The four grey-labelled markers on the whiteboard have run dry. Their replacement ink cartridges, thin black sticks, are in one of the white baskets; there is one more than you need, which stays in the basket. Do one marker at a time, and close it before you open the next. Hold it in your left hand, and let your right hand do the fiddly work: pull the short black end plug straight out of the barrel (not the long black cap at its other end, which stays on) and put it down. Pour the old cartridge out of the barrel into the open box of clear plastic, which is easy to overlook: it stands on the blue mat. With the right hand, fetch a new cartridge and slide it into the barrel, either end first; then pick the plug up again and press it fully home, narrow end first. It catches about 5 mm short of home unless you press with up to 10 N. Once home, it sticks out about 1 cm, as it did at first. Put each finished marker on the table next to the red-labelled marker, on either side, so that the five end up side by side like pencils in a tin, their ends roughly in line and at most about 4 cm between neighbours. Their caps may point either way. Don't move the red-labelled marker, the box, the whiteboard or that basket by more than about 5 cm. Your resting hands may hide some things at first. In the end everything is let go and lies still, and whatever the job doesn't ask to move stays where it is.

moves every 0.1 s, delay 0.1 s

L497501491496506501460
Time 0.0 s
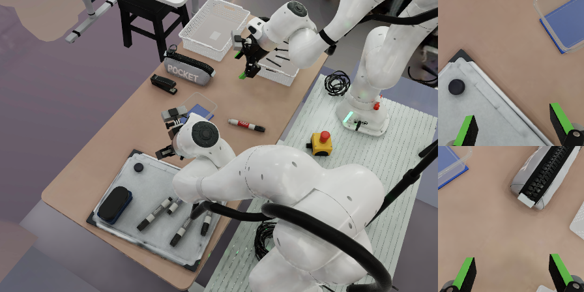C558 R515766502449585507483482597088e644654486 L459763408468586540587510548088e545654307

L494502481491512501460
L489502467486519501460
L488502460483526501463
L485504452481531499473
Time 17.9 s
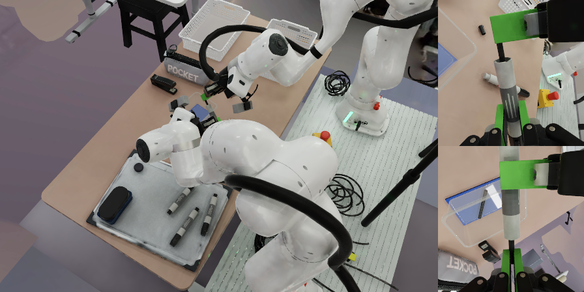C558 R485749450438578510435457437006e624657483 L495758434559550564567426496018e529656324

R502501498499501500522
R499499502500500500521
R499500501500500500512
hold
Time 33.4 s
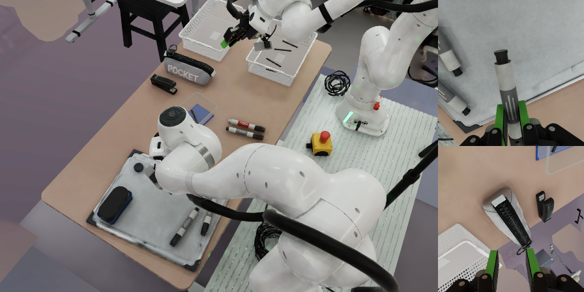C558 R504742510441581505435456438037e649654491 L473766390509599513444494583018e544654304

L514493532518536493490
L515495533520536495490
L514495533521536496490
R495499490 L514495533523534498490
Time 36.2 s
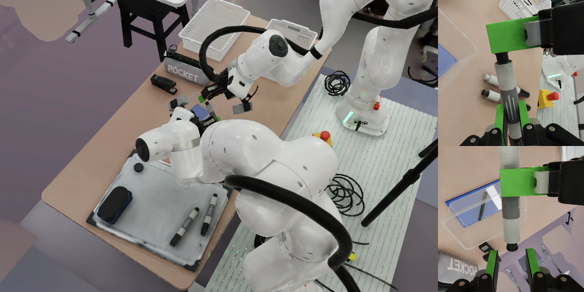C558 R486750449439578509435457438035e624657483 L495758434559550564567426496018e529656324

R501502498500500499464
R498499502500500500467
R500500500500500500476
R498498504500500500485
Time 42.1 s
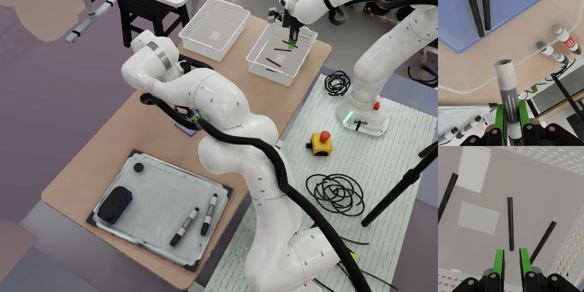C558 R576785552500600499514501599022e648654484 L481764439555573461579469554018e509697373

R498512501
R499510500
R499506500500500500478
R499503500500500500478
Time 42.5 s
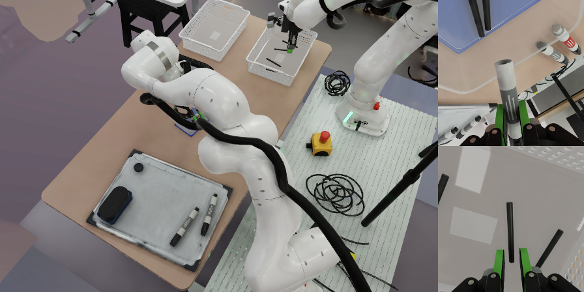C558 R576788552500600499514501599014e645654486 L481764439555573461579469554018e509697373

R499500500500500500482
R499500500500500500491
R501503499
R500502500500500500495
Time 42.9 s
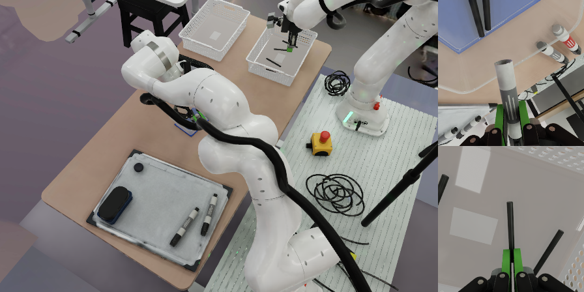C558 R576788552500600499514501599006e646654486 L481764439555573461579469554018e510695372

R500502500500500500495
R500502500500500500495
R500502500
R500502500
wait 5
R499490500 L502500499506499499490
R499477499 L505499498513498499490
R496454496 L510496494524496498490
R495441494 L513494492527496498490
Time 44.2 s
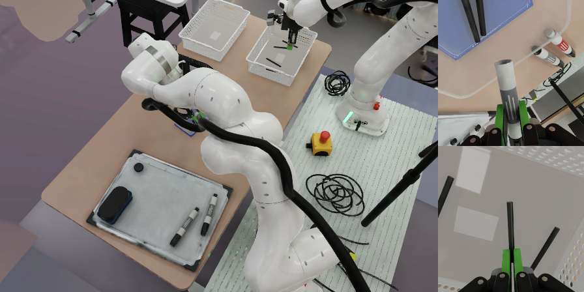C558 R575779552500600500514501599006e649655483 L482763440558578476577458549018e513686366

R497463495 L510499493519496499490
R487466488500493501495 L511501493523495498490
R488483490501493501495 L509501500519498499490
R479461482501491503495 L513498491527494499490
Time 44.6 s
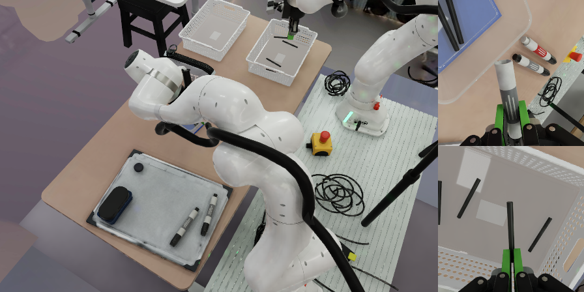C558 R570763548498600501505499600006e658656476 L487762438561579509572440535018e521667346

R467470471502478506495 L515493492535494498490
R447473457503466510495 L518495491543491497490
R444487451505464510495 L517497488536493499490
R446489458506465510495 L513497495529494500490
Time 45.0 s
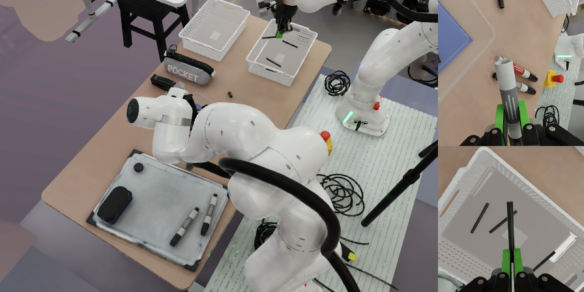C558 R550753531485599503459491591006e661657477 L493759435560560554568427505018e527658330

R445487457507465509495 L509497499519497500490
R443487456508465509495 L505499498514497499490
R443487457511465509495 L502499499506499500490
R444487458512465509495 L502499499
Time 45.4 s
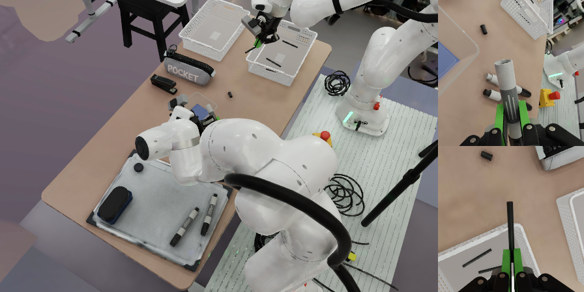C558 R529749514471596505424474560006e657656481 L495758434558549565567426495018e529656325

R444486457514466508495
R444486458514467508495
R444487457516467508495
R444487458517467508495
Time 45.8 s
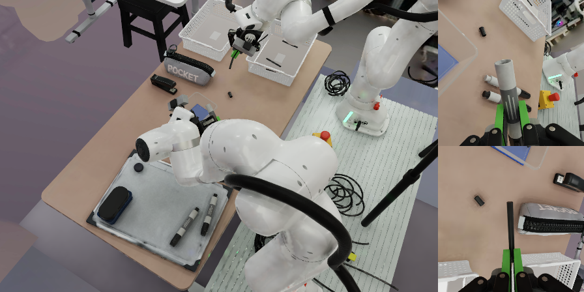C558 R506744496457590507410457507006e646654484 L494758434558550564568426495018e529656324

R443486458519469508495
R442485458520470508495
R448487460520473507495
R453489462518475506495
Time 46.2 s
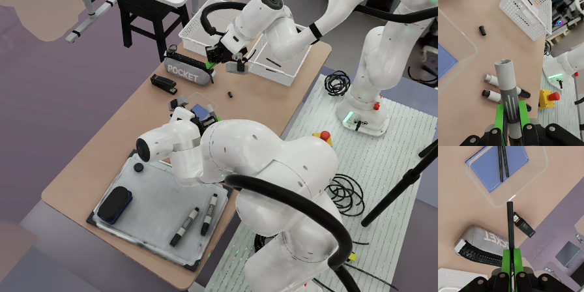C558 R483739477444582509424453455006e631655485 L495758434558550564568427496018e529656324

R475497468513484504495
R492504470507492503495
R508509475503498502495
R510509478
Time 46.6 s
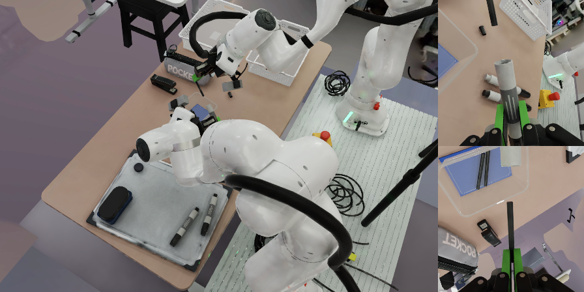C558 R477741463439579509435457438006e623657485 L495758434558550564568427496018e529656324

R507504491
R502498498
R499495503
R500497501
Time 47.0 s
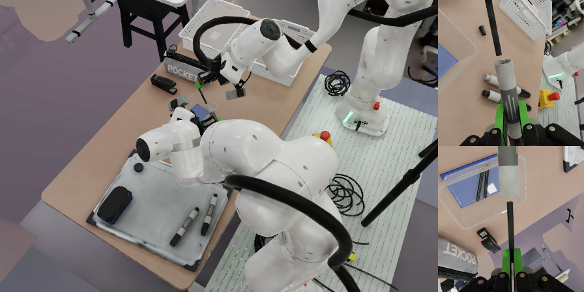C558 R479743461439578510435457438006e624657484 L495758434558550564568427496018e529656324

R500497500
R500497500
R500498500
hold
hold
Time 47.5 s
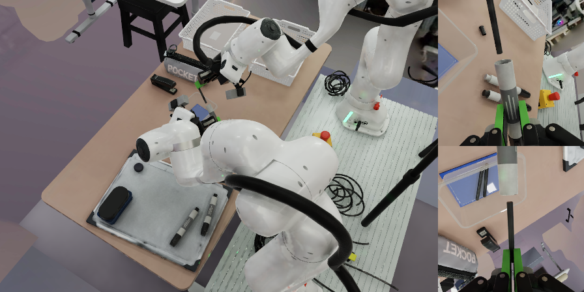C558 R479742461438578510435457438006e624657484 L495758434558550564568427496018e529656324

hold
R503501497
R505503494
R507505491
R507506491
R509508487
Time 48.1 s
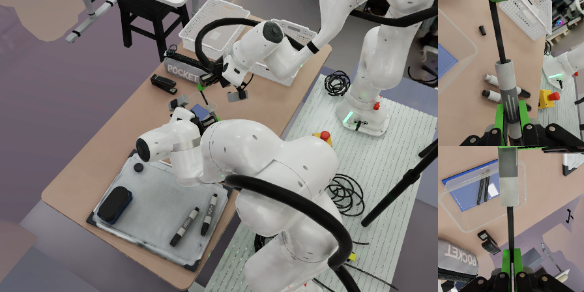C558 R482744457439578510435457438006e625656483 L495758434558550564568427496018e529656324

R511510483
R511511482
R510510484
R505505492500501500523
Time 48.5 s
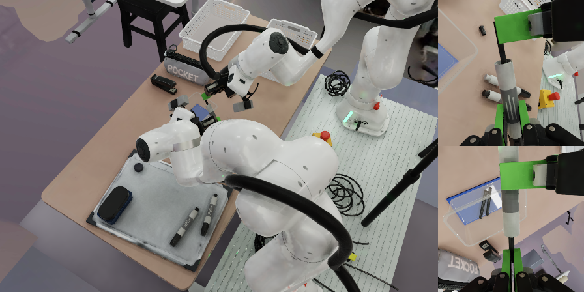C558 R486748450439578510435457438006e625656483 L495758434558550564568427496018e529656324

R501502497500501500523
R499499501500500500521
R499500500500500500513
hold
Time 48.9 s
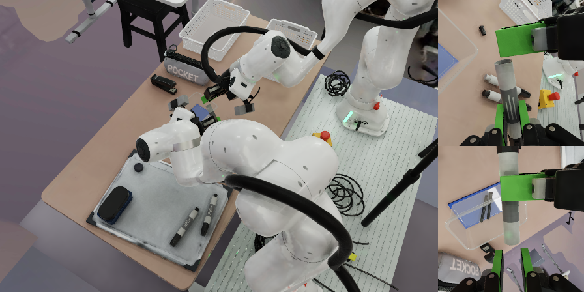C558 R486748450439578510434457438029e625656482 L495758434558550564568427496018e529656324

hold
hold
R493495511
R487488522
R496494536496503492500
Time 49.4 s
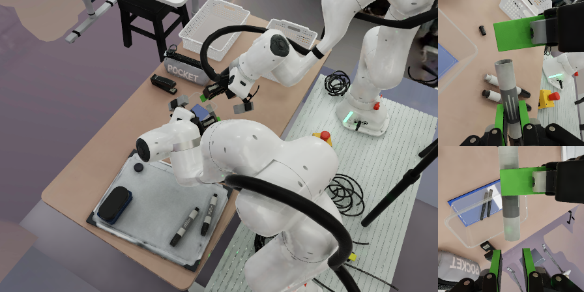C558 R483746455439578511434457438029e625656483 L495758434558550564568427496018e529656324

R510505541493505484500
R528518545491508475500
R536523547490510472500
R540530546491511469500
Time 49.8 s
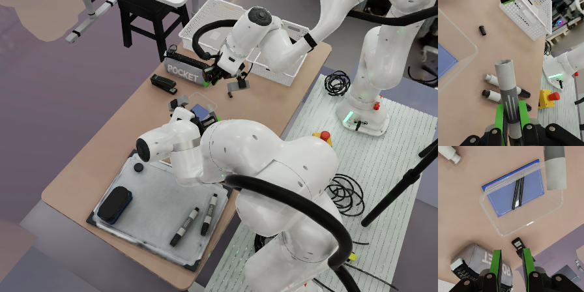C558 R493753474468595506416475453029e624656485 L495758434558550564568427496018e529656324

R536530547492512471500
R526538536495508480500
R518545525497504489500
R512542512499501496500
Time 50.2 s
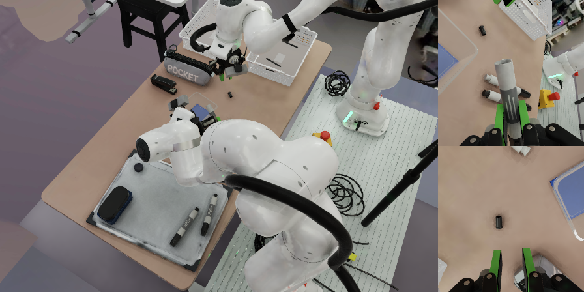C558 R506771491500600500406500466029e617658489 L495758434558550564568427496018e529656324

R507530508
R501511504
R502503501
hold
